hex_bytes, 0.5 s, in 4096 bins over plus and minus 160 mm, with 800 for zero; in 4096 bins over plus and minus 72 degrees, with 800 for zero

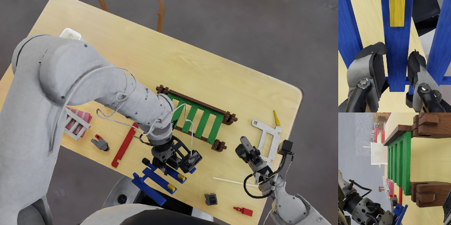R 243 803 99, -45 18 88, 23 97 -7, 119. L -3 828 5, 17 77 -62, -68 -37 -64, 23. Camera 920, 0 97 24, 100 0 0

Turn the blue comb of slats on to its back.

80080080080080080001089181786E7715D7C1BFFF
